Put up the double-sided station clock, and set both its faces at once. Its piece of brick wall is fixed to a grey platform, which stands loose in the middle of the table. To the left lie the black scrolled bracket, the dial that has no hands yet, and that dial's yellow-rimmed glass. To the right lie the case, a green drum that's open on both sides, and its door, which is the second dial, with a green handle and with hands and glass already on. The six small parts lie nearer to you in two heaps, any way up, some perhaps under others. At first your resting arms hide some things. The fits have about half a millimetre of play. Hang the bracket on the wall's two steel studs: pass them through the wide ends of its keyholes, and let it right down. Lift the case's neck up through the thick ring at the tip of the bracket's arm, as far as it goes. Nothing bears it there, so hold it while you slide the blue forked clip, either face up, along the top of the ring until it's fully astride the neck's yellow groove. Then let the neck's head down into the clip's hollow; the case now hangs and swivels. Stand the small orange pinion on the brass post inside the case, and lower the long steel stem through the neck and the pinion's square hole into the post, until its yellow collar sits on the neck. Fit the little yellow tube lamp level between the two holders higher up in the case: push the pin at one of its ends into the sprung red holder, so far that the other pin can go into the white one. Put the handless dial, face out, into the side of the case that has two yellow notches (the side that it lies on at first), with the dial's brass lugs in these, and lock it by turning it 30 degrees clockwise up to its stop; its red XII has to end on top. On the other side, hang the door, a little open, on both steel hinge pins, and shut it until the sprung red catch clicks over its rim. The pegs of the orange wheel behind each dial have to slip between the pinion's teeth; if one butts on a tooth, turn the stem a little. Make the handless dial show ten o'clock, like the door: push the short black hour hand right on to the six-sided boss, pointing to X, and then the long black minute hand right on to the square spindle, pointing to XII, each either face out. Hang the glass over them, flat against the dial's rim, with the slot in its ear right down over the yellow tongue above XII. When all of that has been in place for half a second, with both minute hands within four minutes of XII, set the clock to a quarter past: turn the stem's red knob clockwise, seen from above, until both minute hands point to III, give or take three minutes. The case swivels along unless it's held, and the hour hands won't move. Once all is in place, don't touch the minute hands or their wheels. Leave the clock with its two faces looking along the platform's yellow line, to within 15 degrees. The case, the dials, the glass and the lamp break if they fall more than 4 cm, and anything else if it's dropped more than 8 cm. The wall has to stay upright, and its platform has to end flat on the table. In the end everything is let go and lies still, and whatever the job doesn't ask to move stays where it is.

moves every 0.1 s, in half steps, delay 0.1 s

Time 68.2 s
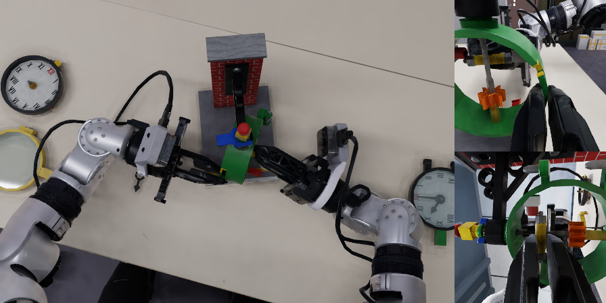C578 R506686288415481549480598502008e548677229 L499691277595500469469500405004e434678252

R500488502505508503493
R504488501504508501493
R502488502504508501493
R500488500503510504493
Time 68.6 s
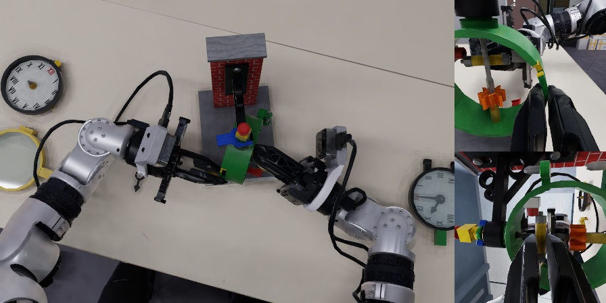C578 R506686288417482552480598503008e545681226 L499691277595500469469500405004e434678252

R500488500503510504493e476522484
R500486500503510505493e473522485
R502488502505508503493
R504490499504508501493
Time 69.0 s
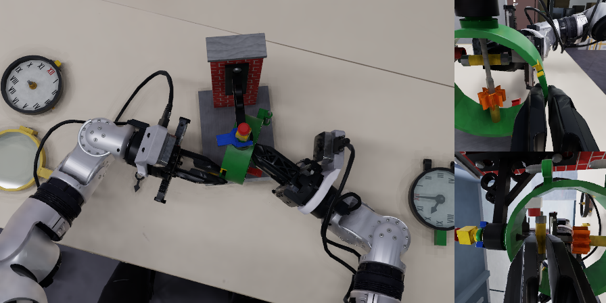C578 R505686288420481556479598504008e542684224 L499691277595499469469500405004e434678252

R504492499504510501493
R502490500503510504493
R502490500503510504493e475516487
R502488500503510504493e471516489
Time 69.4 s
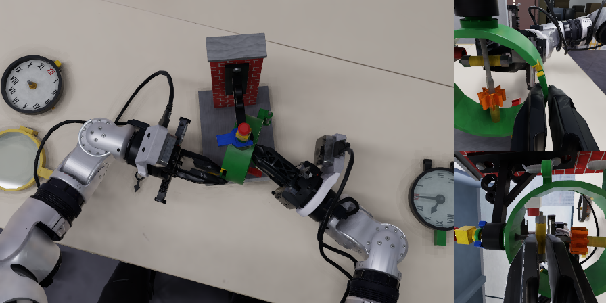C578 R505686288423481561480598505008e540686222 L499691277595499469469500405004e434678252

R502490500505506503493
R506492499
R506494499
R504492499
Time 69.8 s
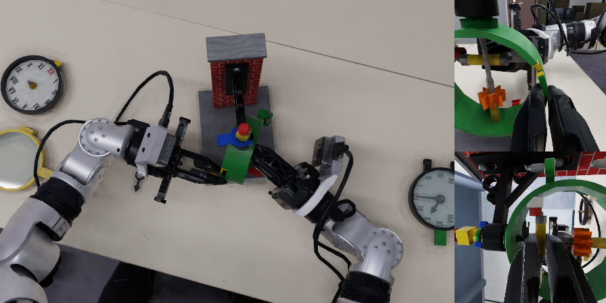C578 R505686288424481562480598506008e537687221 L499691277595499469469500405004e434678252

R504492499
R504492499
R504492499
R504494499
